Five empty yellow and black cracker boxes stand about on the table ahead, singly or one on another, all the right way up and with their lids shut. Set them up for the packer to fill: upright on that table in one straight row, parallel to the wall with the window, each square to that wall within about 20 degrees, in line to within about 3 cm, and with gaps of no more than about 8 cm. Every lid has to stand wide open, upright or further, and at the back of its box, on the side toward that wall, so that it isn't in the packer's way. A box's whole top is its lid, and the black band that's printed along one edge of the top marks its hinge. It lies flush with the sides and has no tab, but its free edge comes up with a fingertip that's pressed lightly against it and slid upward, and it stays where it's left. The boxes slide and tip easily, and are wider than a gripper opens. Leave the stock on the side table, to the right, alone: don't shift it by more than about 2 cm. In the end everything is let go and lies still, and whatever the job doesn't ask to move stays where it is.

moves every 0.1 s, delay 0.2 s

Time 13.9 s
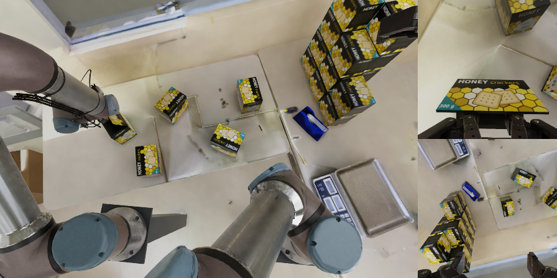C572 R584591327501589546400498508088 L368752359511599506561498420040

L513498511
L512498510
L511499509
L511498509
L510498508
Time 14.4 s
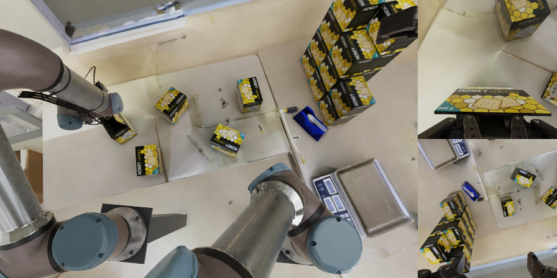C572 R584591327501589546400498508088 L373751362511599506561498420040

L510498508
L509498507
L509494507
L510490508
L510486509
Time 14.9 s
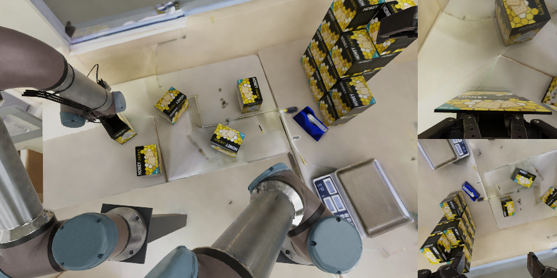C572 R584591327501589546400498508088 L375751364511599506561498420040

L511483510
L509486508
L506490505
L504493503
L502496501
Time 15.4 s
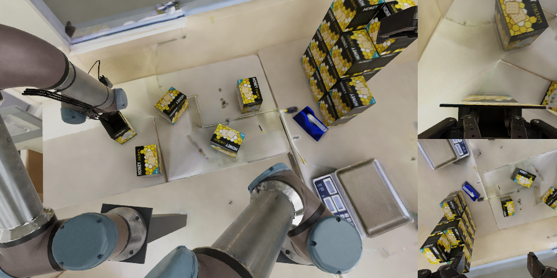C572 R584591327501589546400498508088 L378748367511599506561498420040

L502497501
L501498500
hold
hold
L498512486499500501500
